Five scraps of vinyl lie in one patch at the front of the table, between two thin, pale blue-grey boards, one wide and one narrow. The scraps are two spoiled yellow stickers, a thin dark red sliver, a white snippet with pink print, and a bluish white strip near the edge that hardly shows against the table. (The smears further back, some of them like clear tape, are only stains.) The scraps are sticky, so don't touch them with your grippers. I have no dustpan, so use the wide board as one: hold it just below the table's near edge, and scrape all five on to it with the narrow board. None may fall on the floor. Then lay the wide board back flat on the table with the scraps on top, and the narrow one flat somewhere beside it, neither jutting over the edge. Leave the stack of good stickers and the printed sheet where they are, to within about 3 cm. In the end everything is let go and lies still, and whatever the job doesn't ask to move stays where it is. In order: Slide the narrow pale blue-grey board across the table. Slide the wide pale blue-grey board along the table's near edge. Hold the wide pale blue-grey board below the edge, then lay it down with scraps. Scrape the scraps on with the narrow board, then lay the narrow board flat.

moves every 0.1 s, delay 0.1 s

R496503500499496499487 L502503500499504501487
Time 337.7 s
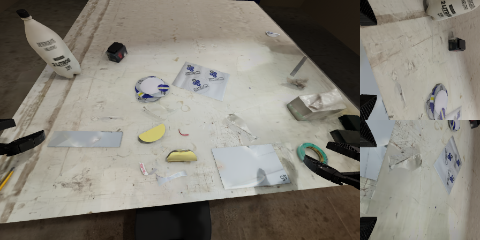C560 R615598284469561573591498541106e587573170 L389599298524559577595501469105e424586190

R492505501498491498487 L504505500498508502487
R489508500496488497489 L506508500497512503489
R488509500496487497494e526484498 L507510500497513504494
R490508500497489498500e523484497 L505509500497510503500
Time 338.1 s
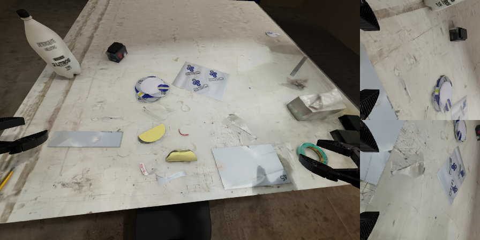C560 R611600285462563567585497552093e592571171 L391600299531562572590504458093e419584190

R491510498496489497500 L506509500497511503500e482490497
R489510499496488497500 L507509500497513503500e480489498
R490508500497489497500 L504509499497510503500
R490508500497489497500 L505510499497510503500
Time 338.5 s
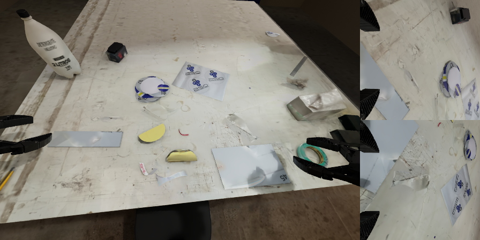C560 R607603285454568557576496565093e601566172 L393603299539566564582506444092e413581189

R488509500496487497500 L507510499496512503500
R490508500496489498500 L506509499497511503500
R491508500497489497500 L506508501497511503500
R489508500497488497500 L507508501497512503500
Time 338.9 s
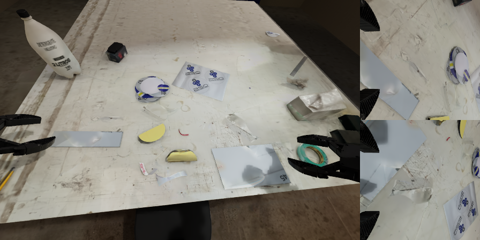C560 R603606285448572546564497577093e607564175 L395607299545570555572507431092e407578191

R490507500497489498500 L505506501498511503500e482487504
R490508501497489497500 L505507500497511503500e481485504
R489509501496487496500 L505510499496512504500
R490507500497489497500 L506509499497510503500
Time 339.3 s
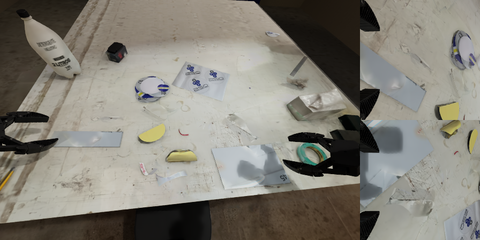C560 R598609285445576534551498586093e613561180 L397609299550574545560508420092e401573193

R491507501497489498500 L506508501498511503500
R489508500496487497500 L506508501497513503500e482484510
R490506501497489497500 L505507501497510502500e482483509
R490507501497489497500 L504508500497510503500
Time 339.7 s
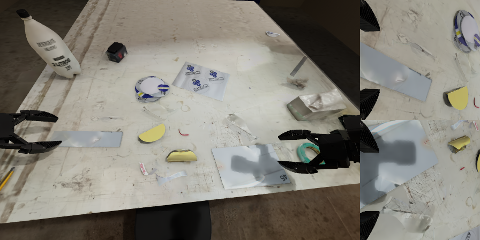C560 R594611286443579522536500593093e619558187 L400612299553578534546507412092e395569197

R489508501496488497500 L506509500497512504500
R491506501497489497500 L505507500497511503500
R491507501498490498500 L505507501498510503500
R491508500497489498500 L505508501498510503500e487485512
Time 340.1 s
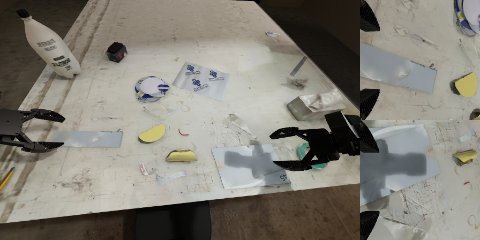C560 R590614286444582510521503598093e624556194 L402615299554581523532505405092e391564201

R490508500497489497500 L505508500497510503500e487483513
R494505501498493498500 L501506499498507502500
R495506500499495499500 L503506500499505501500
R495506500498495499500 L503506500499505502500
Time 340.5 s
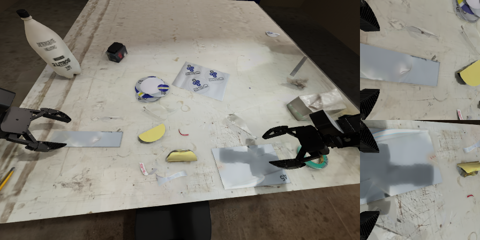C560 R587617286446584500509505599093e627553200 L403618299553583515521504402092e387560206

R494506501498495499500e507491513 L503506500498505502500e494491508
R495505501499495499500e507491512 L502506500498505501500e493490508
R496506500499496498500 L501505500499504502500
R496505500499497499500 L502505501499503501500
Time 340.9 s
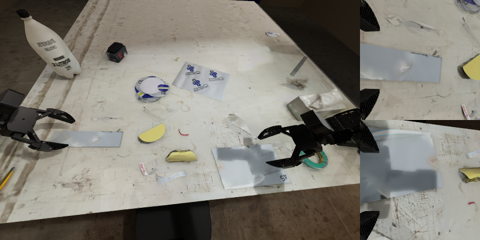C560 R585619286447585495502507600093e629551205 L404620299552585509514502401092e386558209

R496504501499497499500 L502504501500503501500
R497504501499497499500 L502504500499503501500
R498503501 L502504500e496494504
R498503501500498499500 L502503500500502500500e496493504
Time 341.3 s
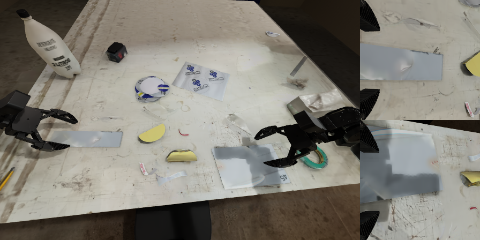C560 R583620286448585492498509600093e630550208 L405622299552585507511502401092e386558210

R498503501500497499500 L500503500500503501500
R498503501 L501503500
R498504501499498500500 L501503500499502501500
R498504500499498499500 L502504500499503501500
